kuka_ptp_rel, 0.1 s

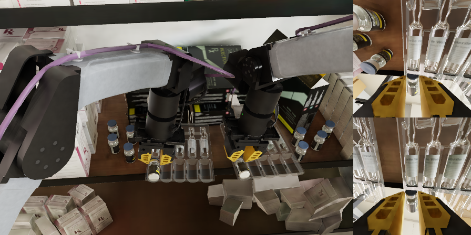R joints 21 110 74 -55 -9 20, 305 -165 45, -8 14 -99, 1 -99 -14, 20. L joints -43 138 117 -78 -3 -41, 315 21 42, -8 16 -98, -7 -99 -15, 20. Camera -86 6 569, 70 -6 -71, -8 -100 0

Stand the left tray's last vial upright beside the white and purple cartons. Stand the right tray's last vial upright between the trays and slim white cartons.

R: PTP_REL {A1 0.11, A2 -1.18, A3 -0.59, A4 0.57, A5 0.32, A6 0.11}
R: GRIP(7.5)
L: PTP_REL {A1 -0.05, A2 -0.19, A3 -0.16, A4 0.13, A5 -0.11, A6 -0.07}
L: GRIP(7.4)
